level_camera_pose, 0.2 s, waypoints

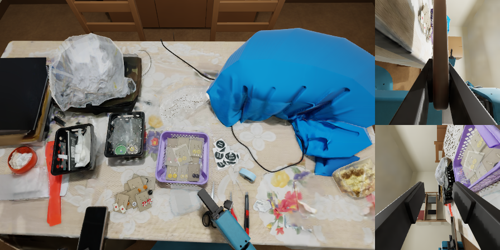R 29 617 40, -61 0 79, 0 100 0, 40. L -342 714 -130, 86 2 51, 1 -100 3, 10. Camera 766, -3 92 40, 100 3 0
R507654260439500579500600500040 L415679218586502551501400503010

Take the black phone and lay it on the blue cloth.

L426670220590503543502400503000
